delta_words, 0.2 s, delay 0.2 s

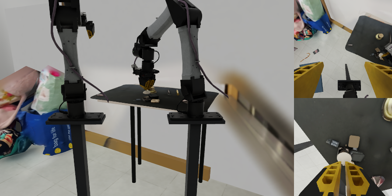R -3 243 1076, -5 99 9, 80 -1 60, 8. L -322 -7 1078, 0 87 49, 100 0 1, 94. Camera 312, 0 27 96, 100 0 0

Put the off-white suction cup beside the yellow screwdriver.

R right 60 up 7 away 37 tipaway 1 cw 7 close 5 L right 0 tipaway 0
